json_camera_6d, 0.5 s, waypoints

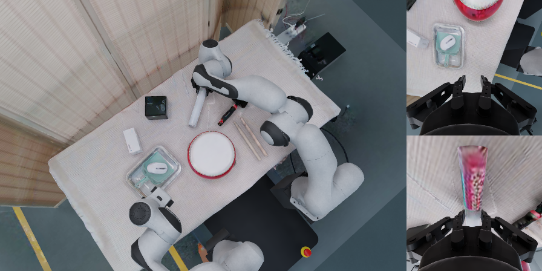R -4 -229 1526, -10 52 85, 96 28 -6, 38. L -191 306 1190, 0 21 98, 78 62 -14, 40. Camera 1484, 0 -21 -98
{"right": {"position": [-0.004, -0.229, 1.526], "rotation": [0.267, -0.805, 0.529, 0.958, 0.281, -0.055], "gripper": 0.038}, "left": {"position": [-0.191, 0.306, 1.190], "rotation": [0.630, -0.759, 0.165, 0.777, 0.615, -0.137], "gripper": 0.040}}

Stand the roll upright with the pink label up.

{"right": {"position": [-0.003, -0.246, 1.417], "rotation": [0.392, -0.917, -0.078, 0.913, 0.398, -0.093], "gripper": 0.000}, "left": {"position": [-0.191, 0.306, 1.191], "rotation": [0.629, -0.763, 0.152, 0.778, 0.614, -0.136], "gripper": 0.040}}
